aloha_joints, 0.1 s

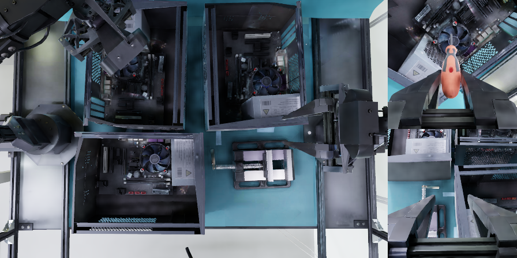R joints 1 -41 25 -1 61 1, -1 -186 357, 0 71 -70, 100 0 -1, 42. L joints 37 -3 -6 -1 98 84, 205 192 291, 0 0 -100, -68 74 0, 22. Camera -19 14 830, 5 -2 -100, -1 -100 2
[0.644, -0.048, -0.112, -0.010, 1.712, 1.459, 0.31, 0.023, -0.713, 0.432, -0.025, 1.061, 0.025, 0.59]

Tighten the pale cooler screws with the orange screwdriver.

[0.654, -0.054, -0.091, -0.017, 1.701, 1.417, 0.00, 0.023, -0.713, 0.432, -0.025, 1.061, 0.025, 0.60]
